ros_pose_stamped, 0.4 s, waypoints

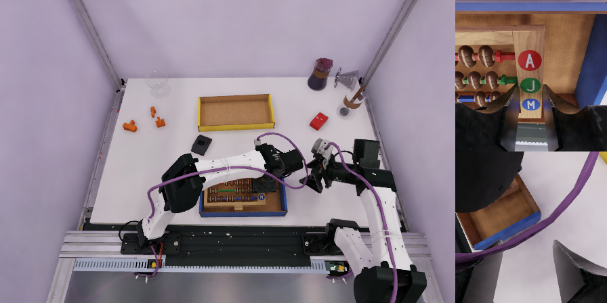R 190 -207 170, 41 78 -48, 88 -47 -1, 57. L 167 -71 71, 28 3 -96, 3 -100 -2, 26. Camera -179 25 966, 49 2 -87, 1 -100 -2
right_pose: {position: {x: 0.1902, y: -0.2074, z: 0.1695}, orientation: {x: -0.740, y: -0.437, z: -0.436, w: 0.268}}
right_gripper: {position: 0.0573}
left_pose: {position: {x: 0.1669, y: -0.0714, z: 0.0709}, orientation: {x: -0.990, y: -0.012, z: -0.139, w: 0.012}}
left_gripper: {position: 0.0259}

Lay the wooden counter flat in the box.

right_pose: {position: {x: 0.1905, y: -0.2070, z: 0.1704}, orientation: {x: -0.739, y: -0.436, z: -0.438, w: 0.267}}
right_gripper: {position: 0.0576}
left_pose: {position: {x: 0.1678, y: -0.0714, z: 0.0290}, orientation: {x: -0.990, y: -0.011, z: -0.142, w: 0.012}}
left_gripper: {position: 0.0000}
